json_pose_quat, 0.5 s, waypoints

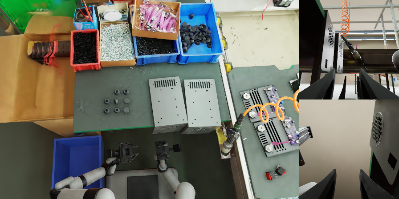R 332 -108 -198, 0 1 100, 100 9 0, 33. L 332 34 -189, 7 -71 70, -100 -9 1, 35. Base. Camera 228 24 907, 32 -6 -94, -5 -100 5
{"right": {"position": [0.332, -0.108, -0.198], "rotation": [0.738, -0.005, -0.005, -0.674], "gripper": 0.033}, "left": {"position": [0.332, 0.034, -0.189], "rotation": [0.624, 0.287, -0.259, 0.679], "gripper": 0.035}, "base": [0.000, 0.000, 0.000]}

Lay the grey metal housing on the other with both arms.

{"right": {"position": [0.417, -0.147, -0.194], "rotation": [0.734, -0.003, 0.003, -0.679]}, "left": {"position": [0.412, -0.038, -0.186], "rotation": [0.626, 0.284, -0.255, 0.680]}}
